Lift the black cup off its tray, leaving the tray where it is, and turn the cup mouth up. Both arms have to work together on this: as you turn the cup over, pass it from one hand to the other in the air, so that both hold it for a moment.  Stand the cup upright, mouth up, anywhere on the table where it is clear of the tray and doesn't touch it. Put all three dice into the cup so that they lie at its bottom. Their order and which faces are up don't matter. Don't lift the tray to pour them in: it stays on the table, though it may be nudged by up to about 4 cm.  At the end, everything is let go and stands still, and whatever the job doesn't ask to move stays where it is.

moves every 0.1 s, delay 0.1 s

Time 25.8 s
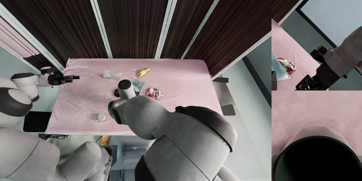C564 R484708317500600501573500432068e523563245 L402653342600500505503430429085e389582264

R499503504
R500502501
R501502499
R501502499
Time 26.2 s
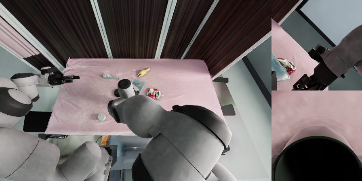C564 R484709318500600501574501432068e522564246 L402654342600500505503430429085e389582264

R501502499
R501502499
R501502499
R501502499
R501502499
R501502499
R501502499
R501502499500500500516
R501502499500500500516
R501502499500500500516
R501502499500500499513
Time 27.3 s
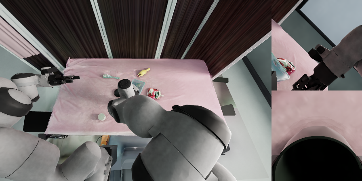C564 R484709318500600501574501432077e522565246 L402654342600500505503430429085e389582264

hold
R498494500
R497492501
R497492500
